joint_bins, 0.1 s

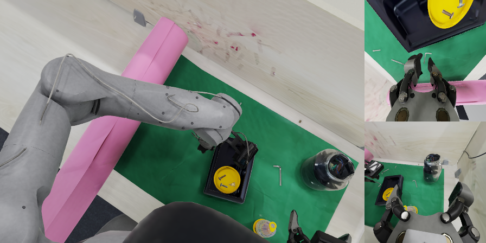R joints -127 -79 95 -136 -78 -6 17, 348 -231 198, 94 17 -29, 17 -99 -2, 121. L joints 13 -64 6 -86 30 -30 -67, 390 92 69, 1 -2 -100, -100 8 -1, 12. Camera 175 44 1019, 23 15 -96, 56 -83 0

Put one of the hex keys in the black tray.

128 128 128 128 128 128 128 255 130 128 131 134 137 122 136 25
